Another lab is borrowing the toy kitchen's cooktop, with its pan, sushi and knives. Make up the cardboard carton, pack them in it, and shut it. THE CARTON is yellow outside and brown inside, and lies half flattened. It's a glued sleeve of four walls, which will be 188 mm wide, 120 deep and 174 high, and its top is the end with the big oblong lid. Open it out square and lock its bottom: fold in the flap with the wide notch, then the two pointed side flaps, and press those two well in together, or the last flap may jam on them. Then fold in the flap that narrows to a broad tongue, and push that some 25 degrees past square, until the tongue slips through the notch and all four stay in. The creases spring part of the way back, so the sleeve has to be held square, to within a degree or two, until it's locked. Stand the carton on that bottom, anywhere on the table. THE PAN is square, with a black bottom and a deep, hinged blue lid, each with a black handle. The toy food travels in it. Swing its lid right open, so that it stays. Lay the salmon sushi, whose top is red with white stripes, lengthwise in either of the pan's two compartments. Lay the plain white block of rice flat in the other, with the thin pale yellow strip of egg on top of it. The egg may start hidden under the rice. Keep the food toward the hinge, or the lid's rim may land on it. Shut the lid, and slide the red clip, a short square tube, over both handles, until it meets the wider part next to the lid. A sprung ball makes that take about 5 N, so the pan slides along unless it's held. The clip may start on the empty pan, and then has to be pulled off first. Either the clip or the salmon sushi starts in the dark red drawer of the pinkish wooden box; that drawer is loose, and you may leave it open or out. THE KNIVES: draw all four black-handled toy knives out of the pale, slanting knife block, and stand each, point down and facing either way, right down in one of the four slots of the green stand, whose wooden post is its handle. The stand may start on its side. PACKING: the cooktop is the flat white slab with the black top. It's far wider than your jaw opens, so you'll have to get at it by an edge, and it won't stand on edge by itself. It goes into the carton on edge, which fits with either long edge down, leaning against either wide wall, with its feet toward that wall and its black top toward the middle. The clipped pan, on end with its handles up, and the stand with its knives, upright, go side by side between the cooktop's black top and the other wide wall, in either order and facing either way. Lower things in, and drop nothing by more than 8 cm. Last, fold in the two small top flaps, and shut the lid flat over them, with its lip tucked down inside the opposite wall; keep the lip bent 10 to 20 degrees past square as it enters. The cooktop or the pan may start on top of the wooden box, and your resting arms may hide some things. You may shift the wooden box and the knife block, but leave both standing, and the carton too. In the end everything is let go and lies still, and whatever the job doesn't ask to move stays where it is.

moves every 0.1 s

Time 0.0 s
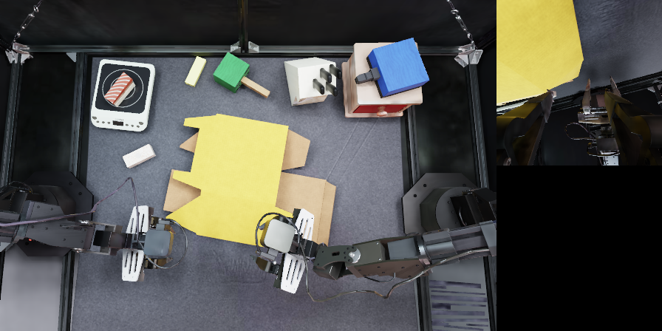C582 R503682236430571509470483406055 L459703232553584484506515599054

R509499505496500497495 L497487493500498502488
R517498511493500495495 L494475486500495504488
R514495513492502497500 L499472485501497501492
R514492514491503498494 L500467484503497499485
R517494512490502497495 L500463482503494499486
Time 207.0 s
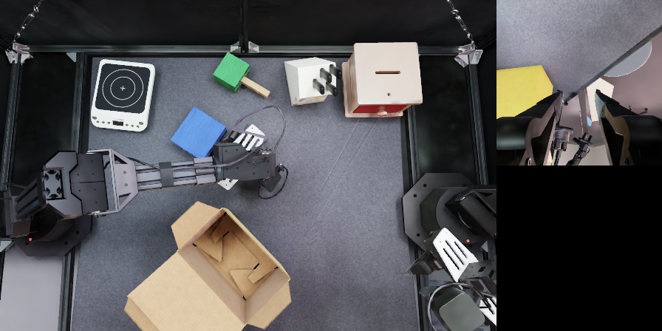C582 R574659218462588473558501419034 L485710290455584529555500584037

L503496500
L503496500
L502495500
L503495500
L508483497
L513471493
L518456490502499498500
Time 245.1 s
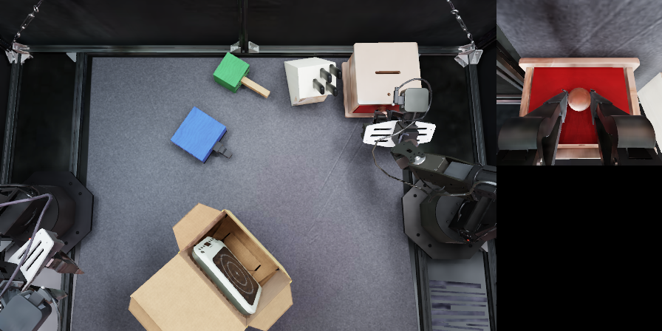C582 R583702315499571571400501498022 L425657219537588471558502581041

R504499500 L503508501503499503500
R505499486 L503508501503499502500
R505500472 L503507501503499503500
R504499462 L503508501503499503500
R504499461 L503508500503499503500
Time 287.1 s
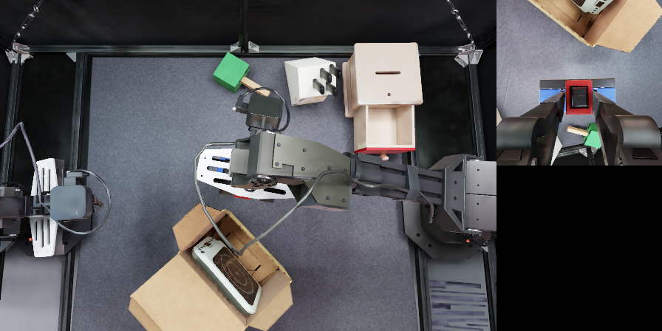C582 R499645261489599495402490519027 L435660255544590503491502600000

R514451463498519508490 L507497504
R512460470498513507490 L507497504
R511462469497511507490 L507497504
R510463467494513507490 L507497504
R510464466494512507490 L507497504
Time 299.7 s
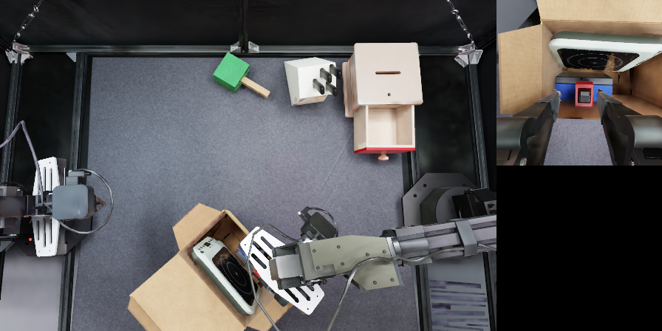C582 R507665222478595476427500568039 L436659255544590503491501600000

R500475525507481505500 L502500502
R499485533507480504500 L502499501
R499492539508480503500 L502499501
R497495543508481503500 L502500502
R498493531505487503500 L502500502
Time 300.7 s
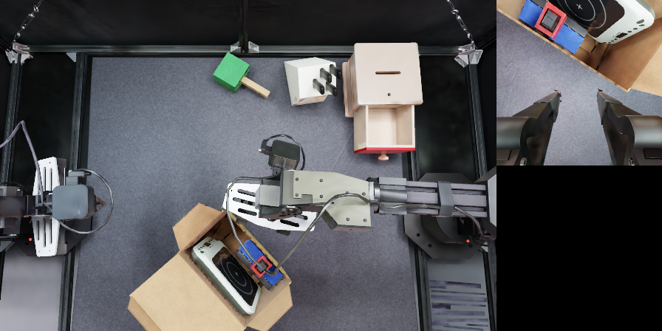C582 R505666250485598484403488521039 L436659255544590503491501600000

R499499535506487503500 L502500502
R500498537506488503500 L502500502
R500499538506486503500 L502500501
R501499538506487503500 L503499502
R502499541507487502500 L502500502
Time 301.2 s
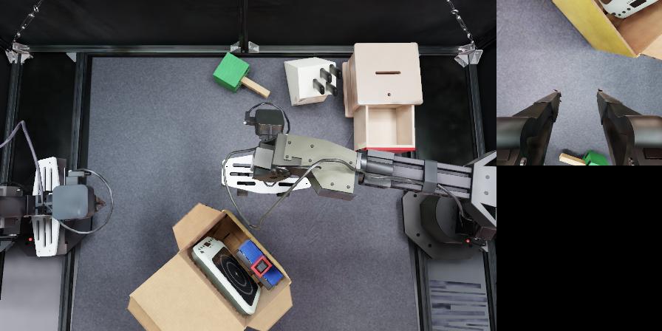C582 R504671265487599489401487499039 L436659255544590503491501600000

R501498541507486503500 L502500501
R502497540506487503500 L503498502
R503498540506487503500 L503499501
R502497542507486504500 L503499502
R501496540507488504500 L502499502
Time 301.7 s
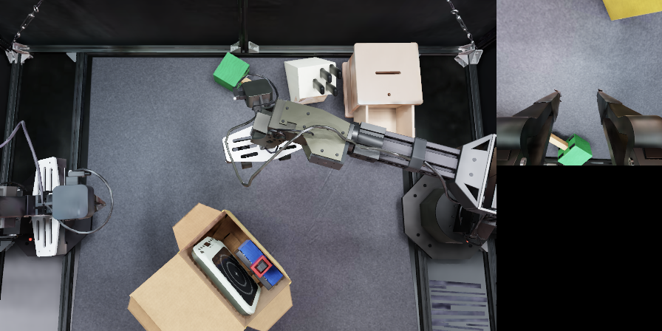C582 R505675282489599494404488475039 L436659255544590503491501600000

R501496541507487504496 L502499502
R501498542507486503500 L502500502
R503496539507487503500 L503499501
R503496542507487504500 L503499502
R503497542507486503500 L502499501
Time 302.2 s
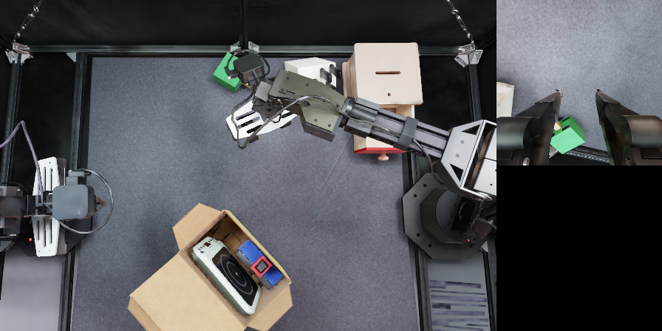C582 R507680298489599499412490454036 L436659255544590503491501600000

R502496541507487503500 L502499502
R503496540507487503500 L502500502
R503496541508486504500 L503499502
R503495538507488504500 L502500501
R502497539507487504500 L502499502
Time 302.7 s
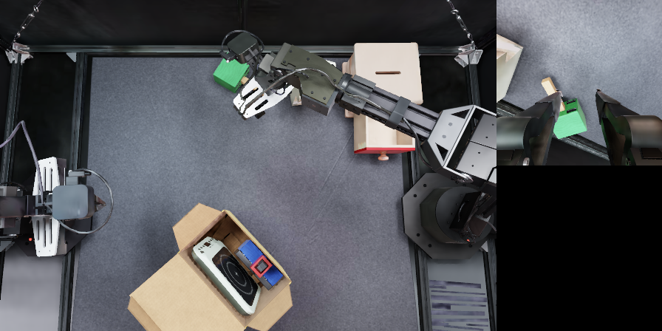C582 R508685313488599504425494435036 L436659255544590503491501600000

R502499541508485503500 L502500502
R502497535507487503500 L502500502
R502500532507487503500 L503499501
R499501528506486504500 L503499502
R499502524506487504500 L502499502
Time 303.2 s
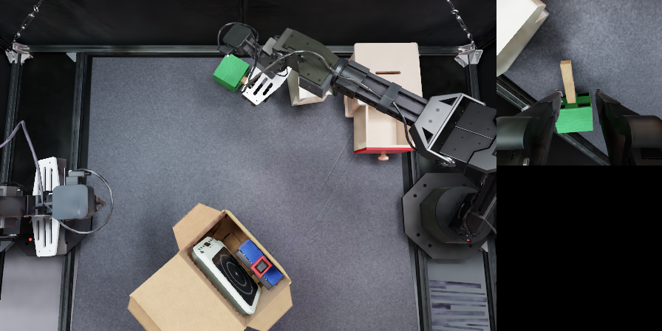C582 R509692325487599508442499419036 L436659255544590503491501600000

R498501518504492504500 L502500502
R497501512503497504500 L502500501
R497500508502498503500 L502500501
R498498507502499503500 L502500501
R499497505502499502500 L503499502
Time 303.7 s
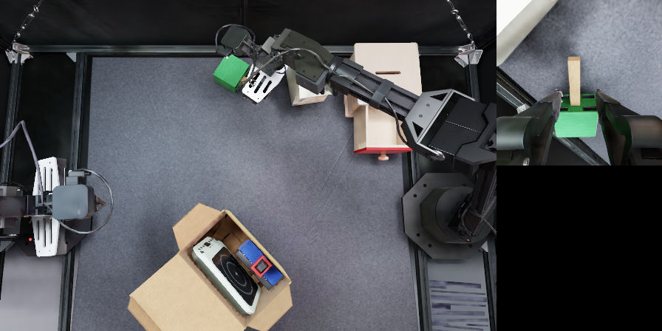C582 R508698329485598509447500415036 L436659255544590503491501600000

R500495506502500503500 L503499502
R501497504 L502499501
R501496506502499502500 L502499502
R500496505
R500492504 L502499501
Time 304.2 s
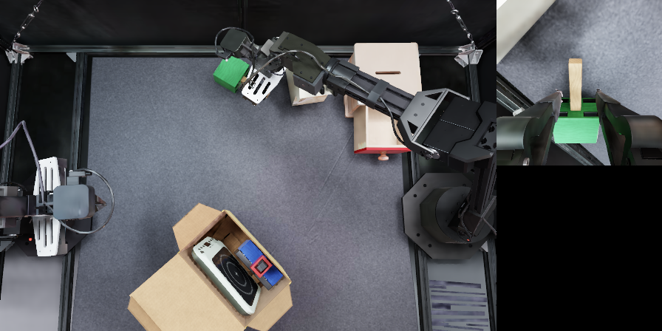C582 R507701330484598509449500414036 L436659255544590503491501600000

R501489504
R501487504501501503500 L501499502
R501487504 L501498502
R501487504 L502499501
R502488503
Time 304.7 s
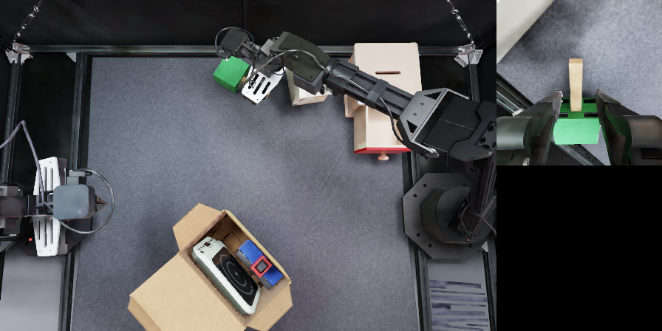C582 R507702330484598509448500414036 L436659255544590504491501600000

R501486504 L501499502
R502488503 L502499502
R501487502 L502499501
R501486503 L502499502
R501486503 L501499502
R501486502 L502499501
R501486503 L501499502
R502487503
R501487503 L502499501
R501487503 L502499502
R500486503 L501498501
R501486503 L502499501
R501485504
R501486503 L502499501
R501487503
R500487502
R500488501
R500487502 L502499502
R501486503 L501499501
R499486501
R500487502
R499496503
R497504503502500501500
R496512504
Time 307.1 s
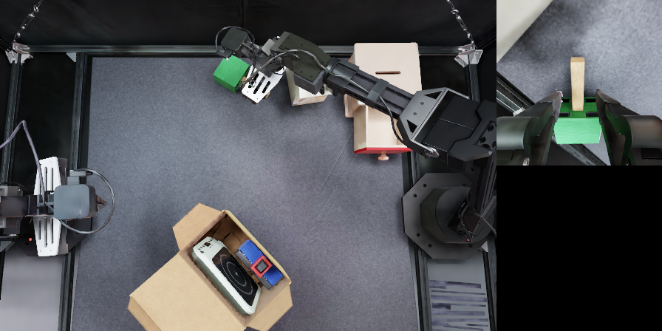C582 R507703331483598510448500414036 L437659255544590504491500600000

R496518504
R498512502
R498504500
R500500500500500500465
R499498499501499500465
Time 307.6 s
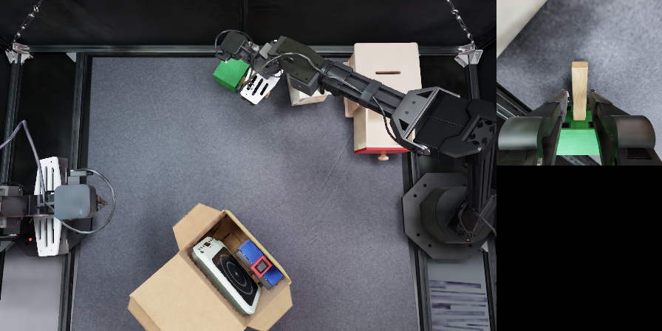C582 R506707332483598511448500414018 L437659255544590504491500600000

R499498499500500500479
R499498499500500500486
R499498499500500500486
R499499498500499500486
R499498499
R499498499
R500485498
R500473496
R499461494501499500490
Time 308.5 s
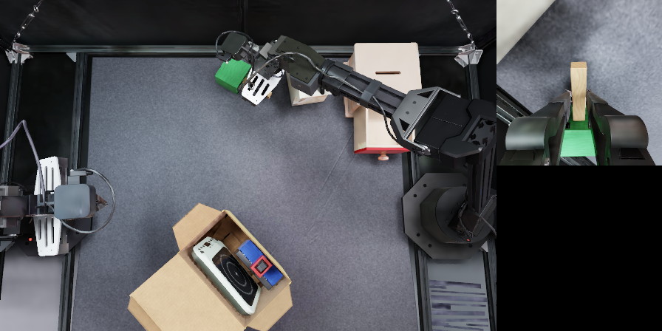C582 R508706331486599509448500414015 L437659255544590504491500600000

R496450495503498501490
R496452494508492500490
R496458491511486498490
R499467485513482495490
R502472480513480493490
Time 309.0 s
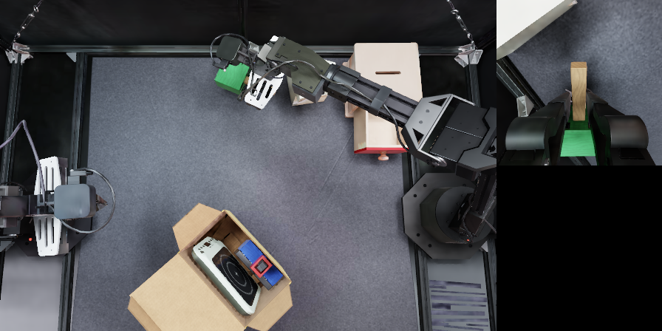C582 R509696327491598517463513408015 L437659255544590504491500600000

R505475478512480492490
R506476477511481491490
R508476476511481491490
R508477476512481492490
R508478475512481492490
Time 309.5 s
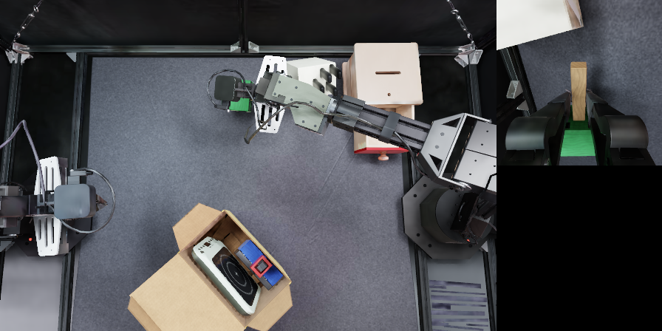C582 R513691317500595530494530405015 L437659255544590504491500600000

R507478475512481492490
R507479475512481492490
R508479476512481491490
R508480474512481491490
R508480475512481491490
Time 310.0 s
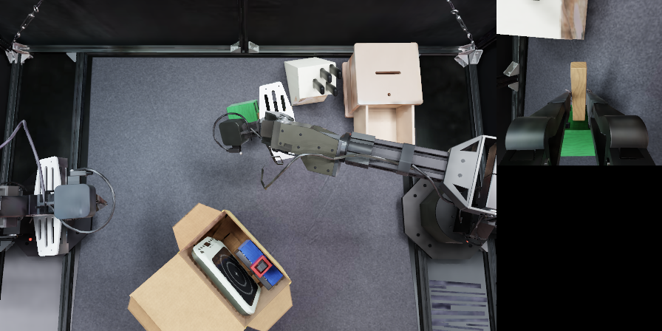C582 R517687306504589545525543413015 L437659255544590504491500600000

R509482475512481492490
R509482475512481492490
R510483476513481491490
R510483476513481491490
R510484475513481491490
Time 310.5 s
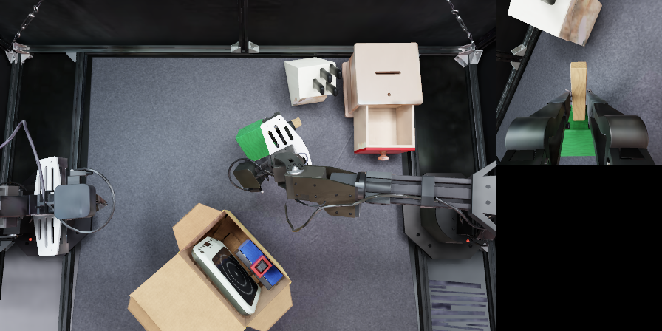C582 R522683296502580560554550432015 L437659255544590504491500600000

R509483475513481492490
R511486476513481492490
R511487476513481492490
R511487477514481492490
R511488476514481493490
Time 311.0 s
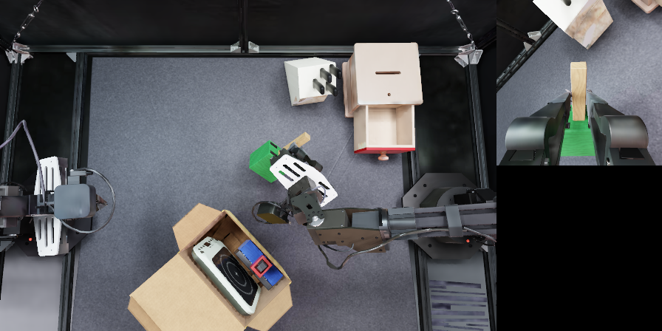C582 R527679285493568573576551460015 L437659255544590504491500600000

R511488476514481493490
R511489477514481493490
R511490477515481493490
R511490477515480493490
R511491478515481494490
